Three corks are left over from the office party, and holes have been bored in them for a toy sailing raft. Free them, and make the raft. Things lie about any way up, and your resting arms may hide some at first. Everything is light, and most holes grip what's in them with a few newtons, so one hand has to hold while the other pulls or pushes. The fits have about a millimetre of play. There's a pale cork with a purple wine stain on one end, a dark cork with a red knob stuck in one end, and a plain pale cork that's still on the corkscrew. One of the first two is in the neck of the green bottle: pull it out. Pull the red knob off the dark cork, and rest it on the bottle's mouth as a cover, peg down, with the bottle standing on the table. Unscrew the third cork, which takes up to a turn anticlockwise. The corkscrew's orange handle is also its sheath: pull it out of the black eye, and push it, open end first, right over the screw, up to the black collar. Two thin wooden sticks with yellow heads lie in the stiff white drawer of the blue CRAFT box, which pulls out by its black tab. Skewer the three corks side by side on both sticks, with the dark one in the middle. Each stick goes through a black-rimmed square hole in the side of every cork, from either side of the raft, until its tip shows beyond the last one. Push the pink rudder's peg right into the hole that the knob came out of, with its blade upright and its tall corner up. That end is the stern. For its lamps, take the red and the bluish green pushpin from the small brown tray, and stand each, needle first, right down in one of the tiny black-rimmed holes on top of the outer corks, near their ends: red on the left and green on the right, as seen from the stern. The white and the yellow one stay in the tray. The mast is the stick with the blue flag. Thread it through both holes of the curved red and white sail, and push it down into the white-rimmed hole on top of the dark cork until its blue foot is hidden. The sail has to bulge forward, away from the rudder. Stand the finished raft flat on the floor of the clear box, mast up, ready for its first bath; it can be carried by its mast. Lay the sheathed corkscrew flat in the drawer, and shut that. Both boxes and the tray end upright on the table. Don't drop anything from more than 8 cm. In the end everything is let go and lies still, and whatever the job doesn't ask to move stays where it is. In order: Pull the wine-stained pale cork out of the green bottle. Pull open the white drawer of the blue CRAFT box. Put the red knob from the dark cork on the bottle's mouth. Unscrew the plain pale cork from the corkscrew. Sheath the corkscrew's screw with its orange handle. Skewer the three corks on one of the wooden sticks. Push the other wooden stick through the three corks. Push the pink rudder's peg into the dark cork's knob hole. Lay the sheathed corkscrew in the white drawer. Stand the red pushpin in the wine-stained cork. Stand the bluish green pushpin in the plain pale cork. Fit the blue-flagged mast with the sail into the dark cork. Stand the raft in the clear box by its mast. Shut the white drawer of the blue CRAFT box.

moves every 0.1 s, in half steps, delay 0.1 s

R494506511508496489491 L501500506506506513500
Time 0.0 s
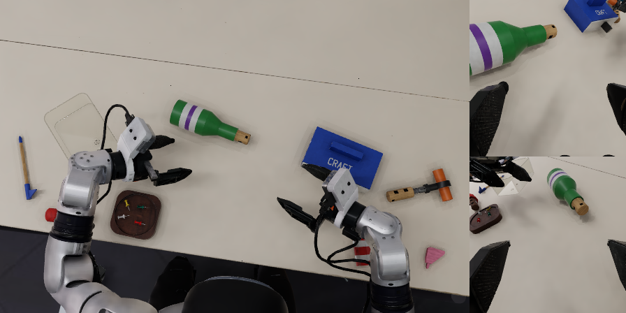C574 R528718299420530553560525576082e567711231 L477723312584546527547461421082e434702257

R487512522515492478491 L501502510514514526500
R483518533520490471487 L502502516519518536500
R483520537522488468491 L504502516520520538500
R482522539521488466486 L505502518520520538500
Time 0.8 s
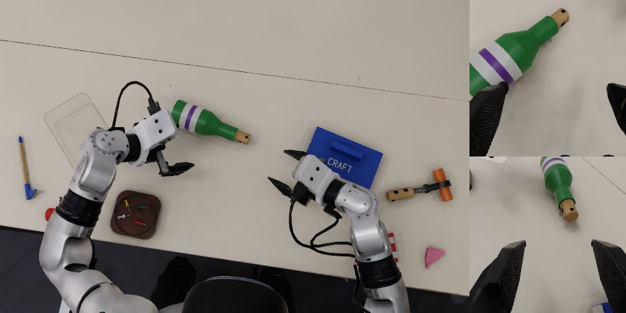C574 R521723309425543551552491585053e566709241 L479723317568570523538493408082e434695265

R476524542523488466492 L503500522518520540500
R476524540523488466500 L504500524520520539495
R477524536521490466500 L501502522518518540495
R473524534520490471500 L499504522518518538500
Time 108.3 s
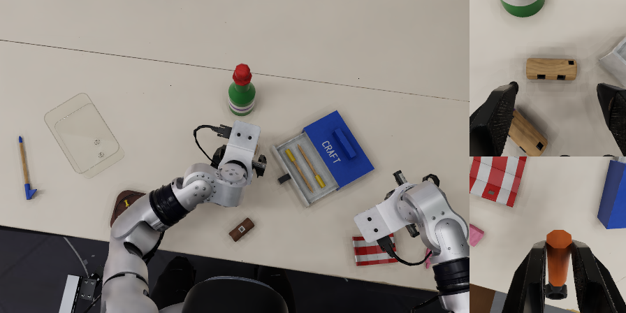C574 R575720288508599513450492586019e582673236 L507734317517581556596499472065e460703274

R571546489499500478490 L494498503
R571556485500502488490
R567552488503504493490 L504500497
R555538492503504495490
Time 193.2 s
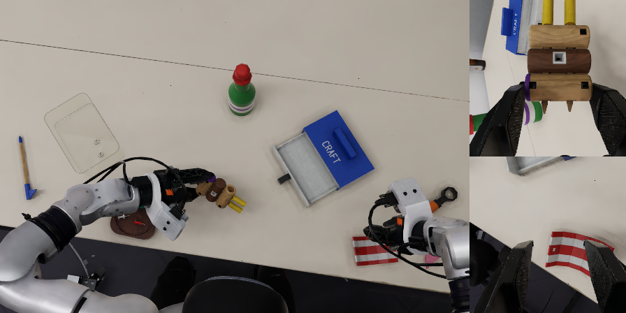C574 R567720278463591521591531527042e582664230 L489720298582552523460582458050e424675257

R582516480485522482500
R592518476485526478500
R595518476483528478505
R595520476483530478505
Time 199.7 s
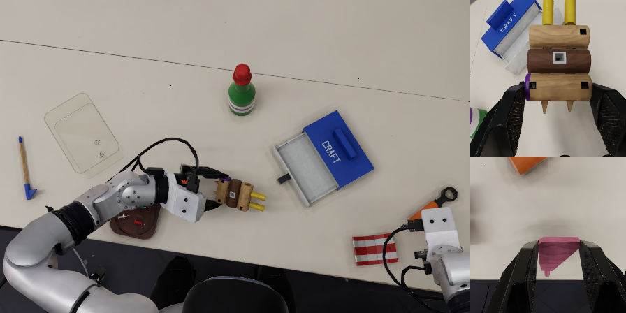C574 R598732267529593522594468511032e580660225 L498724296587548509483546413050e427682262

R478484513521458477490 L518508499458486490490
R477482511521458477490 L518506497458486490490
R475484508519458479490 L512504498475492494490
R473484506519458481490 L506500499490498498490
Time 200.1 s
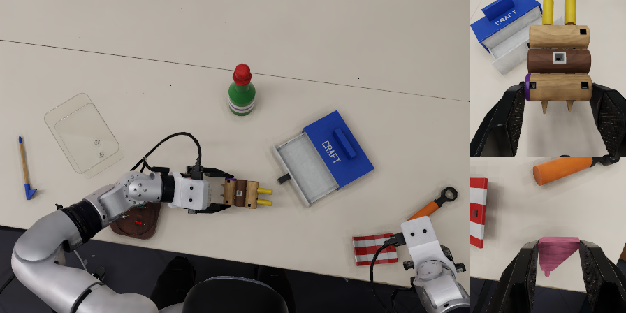C574 R594729268533586540585455527032e577653223 L501725295590544505493525403050e429685264

R471486506519458481490
R468488505520458483490
R468488503520456483490
R466488501518456483490
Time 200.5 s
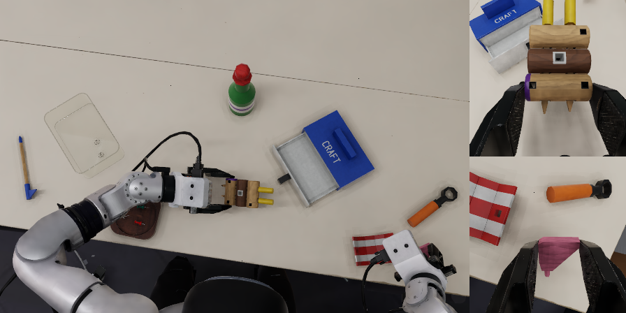C574 R589727269530577557572443540032e575650222 L501725295590544504494522403050e429685264

R464488501518456483490
R464488499518456485490
R461490498518456487490
R459492496518456487490
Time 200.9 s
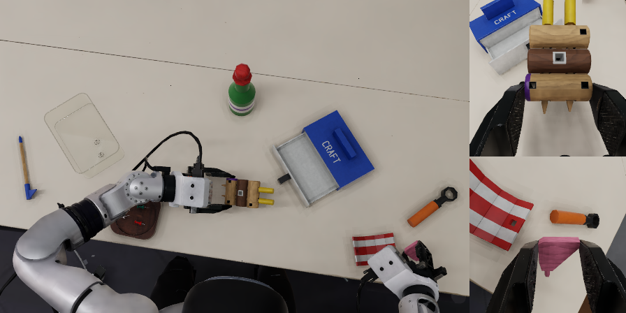C574 R583725270520567571555432548032e575650222 L501725295590544504494522403050e429685264

R459492498518456487490
R457492496516456487490
R457492494517456489490
R457494494517456489490
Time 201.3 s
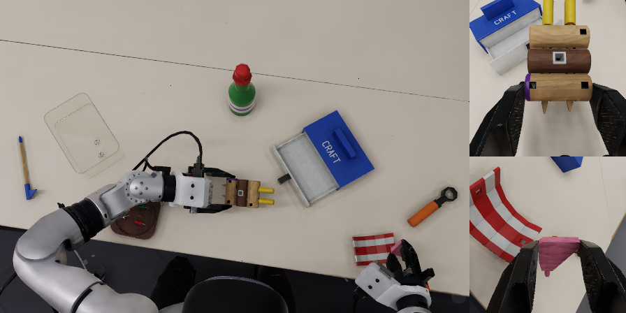C574 R576723270505557582538423552032e576652222 L501725295590544504494522403050e429685264

R455496495517456489490
R454496493517454489490
R454496493517454489490
R454496491515454492490
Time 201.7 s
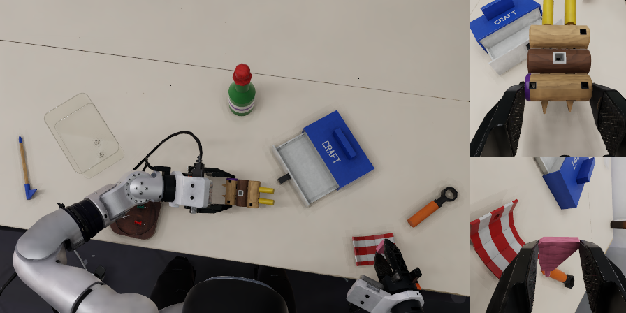C574 R568722270486548587520416550032e577654222 L501725295590544504494522403050e429685264

R452496491515456492490
R452496491515456492490
R450496491517454491490
R452498491515454492490
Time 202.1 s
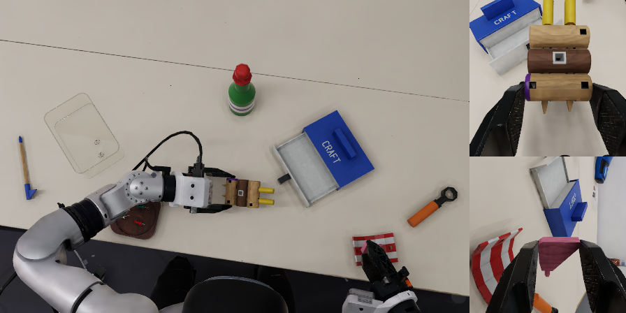C574 R560721270465541585504411544032e579657223 L501725295590544504494522403050e429685264

R450498493515454492490
R450496493515454492490
R450496493515454492490
R450498493515454492490
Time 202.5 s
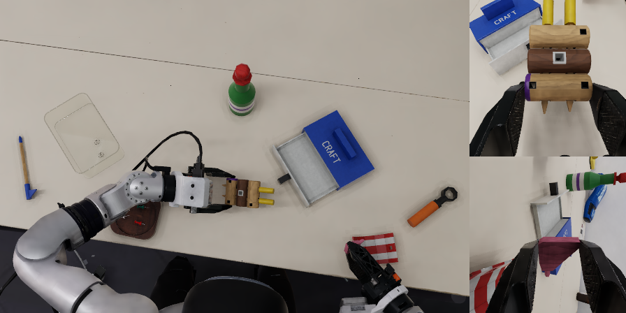C574 R552721269446535577490407535032e580660223 L501725295590544504494522403050e429685264

R448498494515454494490
R450500491515454492490
R450500491515454492490
R452500493515454490490
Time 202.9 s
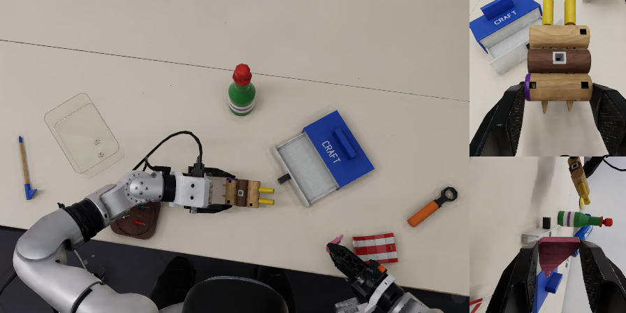C574 R543720269428530563479405522032e581663224 L501725295590544504494522403050e429685264

R450500493515452490490
R452500493513454490490
R452502493512454488490
R454502493512456488490
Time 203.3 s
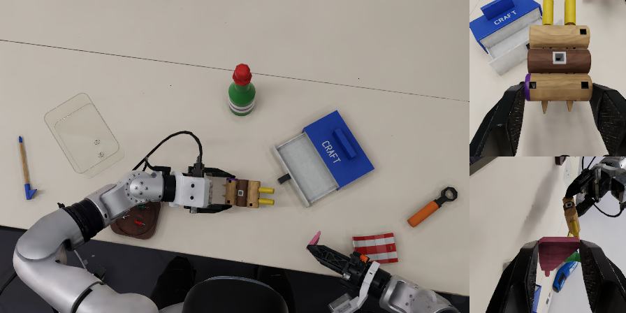C574 R534720268415529544471405507032e582667226 L501725295590544504494522403050e429685264

R454504493512454486490
R454504493512456486490
R443506496512460486490
R433506498510466488490
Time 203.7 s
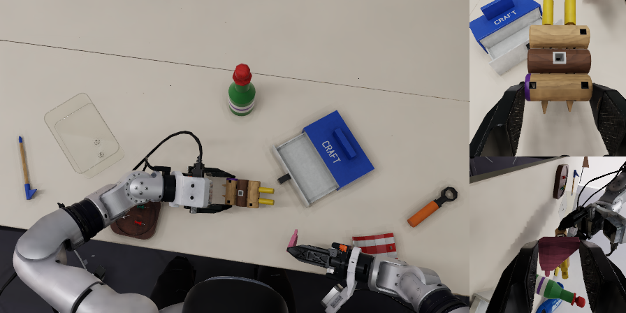C574 R526720268408533523465407491032e583672230 L501725295590544504494522403050e429685264

R423508501507478493490
R426508505505490495490
R434504508
R445500510
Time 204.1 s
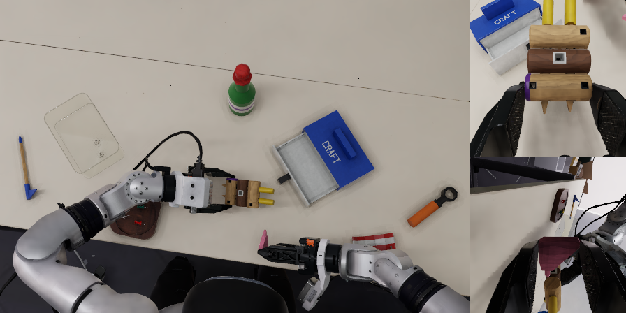C574 R513723268408536512462409483032e582680235 L501725295590544504494522403050e429685264

R463500508
R474500514
R481500519
R485500520
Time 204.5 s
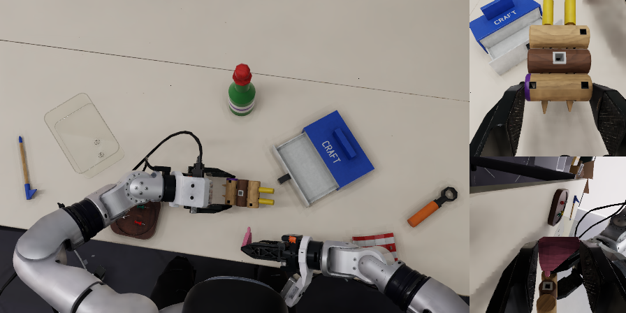C574 R506724269408537512462409483032e581685239 L501725295590544504494522403050e429685264

R489502518
R488500516
R488500516
R488498514
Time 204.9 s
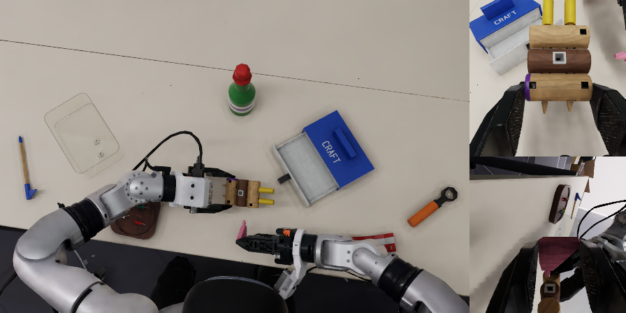C574 R504725272408537512461409483032e579687242 L501725295590544504494522403050e429685264

R490498514
R493496509
R495494505
R496492503
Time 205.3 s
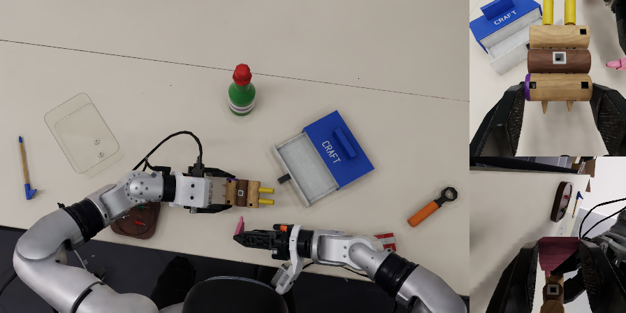C574 R503726274408537512461409483032e578689243 L501725295590544504494522403050e429685264

R494490503
R494490503
R494490503
R496492501
R498494500
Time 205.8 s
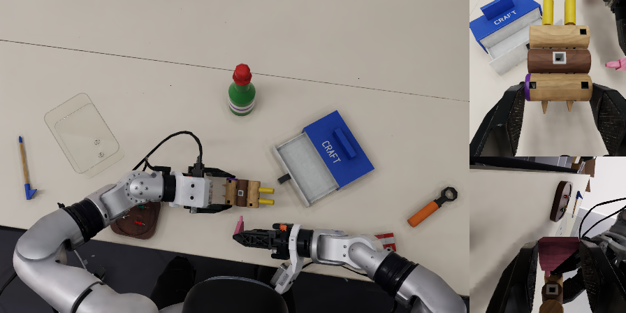C574 R503726274408537512461409483032e578689243 L501725295590544504494522403050e429685264

R498494500
hold
hold
hold
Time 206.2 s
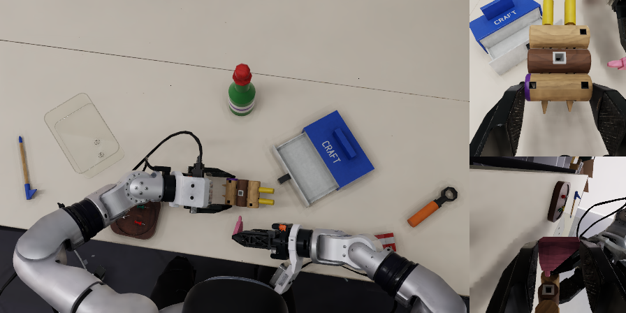C574 R503725274408536512462409483032e578689243 L501725295590544504494522403050e429685264

hold
R501498506500502500490
R502496512500504502490
R502498514
R502498516500506502490
R500496516500506502490
